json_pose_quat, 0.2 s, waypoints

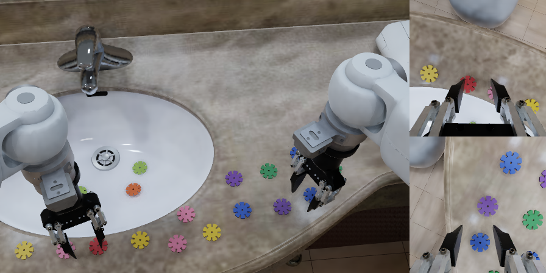R 511 -242 31, -7 16 -98, 88 47 1, 45. L 450 136 29, -25 -8 -96, -33 94 0, 45. Camera 82 -33 963, 52 -4 -85, -8 -100 0
{"right": {"position": [0.511, -0.242, 0.031], "rotation": [0.073, -0.513, -0.854, -0.050], "gripper": 0.045}, "left": {"position": [0.450, 0.136, 0.029], "rotation": [0.132, 0.167, -0.977, 0.020], "gripper": 0.045}}

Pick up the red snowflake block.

{"right": {"position": [0.512, -0.244, 0.030], "rotation": [0.068, -0.514, -0.854, -0.044], "gripper": 0.044}, "left": {"position": [0.450, 0.135, 0.028], "rotation": [0.128, 0.163, -0.978, 0.020], "gripper": 0.044}}
